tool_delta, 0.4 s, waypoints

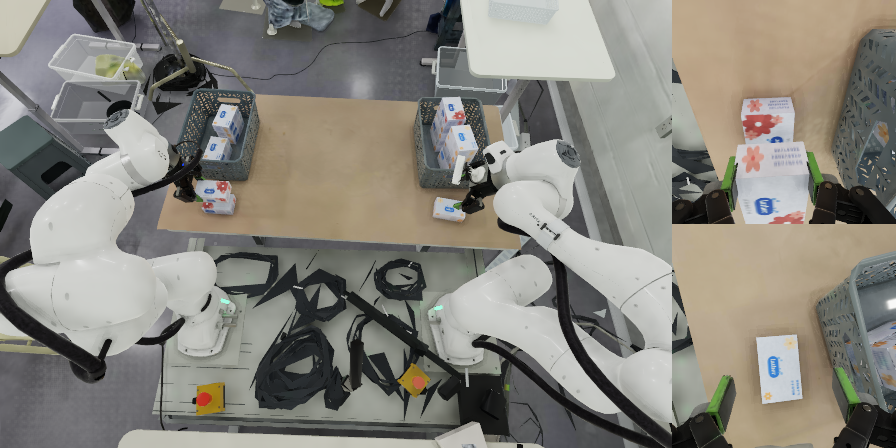R 366 931 528, -39 89 22, 23 -14 96, 82. L -425 972 559, 24 97 0, 7 -2 100, 55. Camera 1069, 0 91 42, 100 0 0

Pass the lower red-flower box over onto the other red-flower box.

R434497549515499507501 L512498538501500501460
